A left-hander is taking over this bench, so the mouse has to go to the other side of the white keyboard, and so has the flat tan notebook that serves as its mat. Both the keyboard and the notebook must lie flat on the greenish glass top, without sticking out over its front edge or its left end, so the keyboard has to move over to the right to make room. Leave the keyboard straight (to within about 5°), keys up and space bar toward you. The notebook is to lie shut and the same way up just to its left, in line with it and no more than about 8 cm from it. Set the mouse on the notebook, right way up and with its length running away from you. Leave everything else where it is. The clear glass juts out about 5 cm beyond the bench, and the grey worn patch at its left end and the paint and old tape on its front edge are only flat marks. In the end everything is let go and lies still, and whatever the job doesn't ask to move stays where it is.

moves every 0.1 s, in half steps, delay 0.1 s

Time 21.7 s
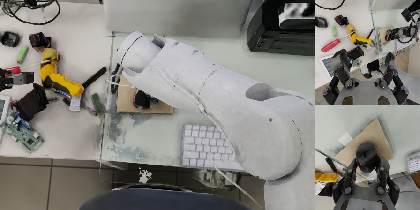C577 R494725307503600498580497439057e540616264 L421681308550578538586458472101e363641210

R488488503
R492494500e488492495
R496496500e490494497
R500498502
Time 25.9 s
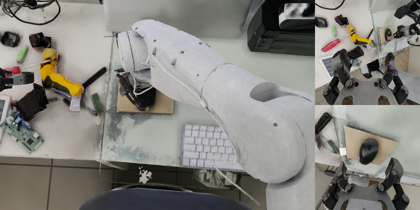C577 R491719309497600496596504528119e541613263 L421681308550578538586458472101e363641210

R498500500496466508500
R500500502496466506500
R502502504496466506500
R502502502496464508500e508522508
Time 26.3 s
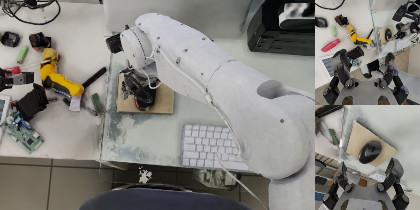C577 R490719309492599492585511552119e543616264 L421681308550578538586458472101e363641210

R502502504496464508500e508526508
R498502502494466508500
R498502502494466506500
R498504502496466506500
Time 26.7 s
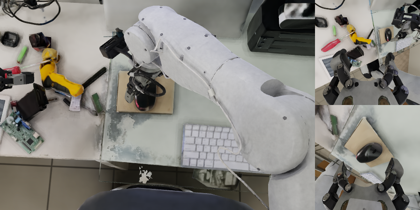C577 R490719310489598486567518572119e544620266 L421681308550578538586458472101e363641210

R496504502496466508500
R498504502496464508500
R498504502496464508500
R496504502496464508500
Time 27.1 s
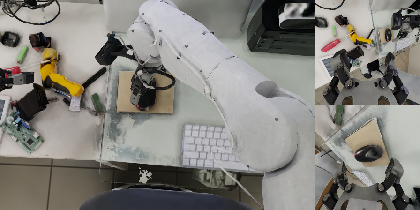C577 R490719310488597479541524588119e541626266 L421681308550578538586458472101e363641210

R496504502496464508500
R496504502496466508500
R496504502496466506500
R496504502496466506500
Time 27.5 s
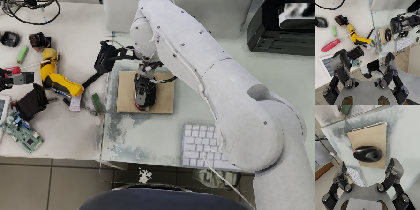C577 R490720310490596473514528595119e538632266 L421681308550578538586458472101e363641210

R494504500496476506500
R494504500498486506500
R496502500498492504500
hold
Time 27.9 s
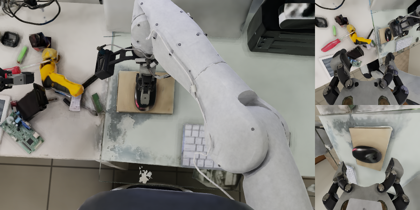C577 R490720310490595471501530596119e535636265 L421681308550578538586458472101e363641210

R494500498
R496500496
R496500496
hold
